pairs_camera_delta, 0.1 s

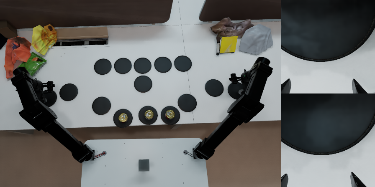R 585 -86 1125, 1 9 100, -99 10 0, 68. L -570 -38 1127, 1 9 100, -100 -3 1, 69. Camera 1098, -1 -30 -95

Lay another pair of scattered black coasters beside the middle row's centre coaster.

R: position x=-2 y=+2 z=+1 rotation rx=-0.3 ry=-1.0 rz=+0.2 grip=-1 | L: position x=+2 y=+1 z=+3 rotation rx=-0.2 ry=+0.7 rz=-0.1 grip=-1
